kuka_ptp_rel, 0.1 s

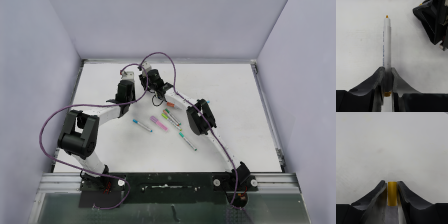R joints 39 158 135 -1 1 -2, 558 150 45, 71 57 -41, 63 -78 0, 11. L joints -18 98 53 9 -16 -11, 440 210 87, 83 3 -55, 3 -100 -1, 11. Camera -164 13 954, 50 -1 -87, 0 -100 1

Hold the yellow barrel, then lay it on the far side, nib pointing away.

R: PTP_REL {A1 0.01, A2 -0.01, A3 -0.06, A4 0.06, A5 0.01, A6 0.00}
R: GRIP(0.0)
L: PTP_REL {A1 0.03, A2 0.02, A3 0.06, A4 0.01, A5 -0.25, A6 0.03}
L: GRIP(0.0)
